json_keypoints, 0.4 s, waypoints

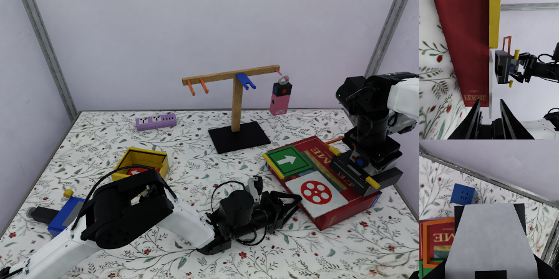R 328 -399 153, 16 -37 -91, -92 -40 0, 70. L 255 -210 67, 39 -92 -1, 1 -1 100, 33. Camera -166 0 647, 76 2 -65, 1 -100 -1
{"right": {"points": [308.0, -353.8, 262.6, 369.0, -380.5, 153.0, 286.3, -416.7, 153.1]}, "left": {"points": [208.1, -100.0, 68.4, 255.8, -210.5, 93.4, 255.0, -210.0, 40.0]}}

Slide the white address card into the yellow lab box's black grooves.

{"right": {"points": [308.0, -353.5, 262.5, 362.5, -383.3, 153.0, 292.8, -413.8, 153.1]}, "left": {"points": [218.1, -121.6, 69.6, 265.7, -232.0, 95.3, 265.1, -231.6, 41.3]}}
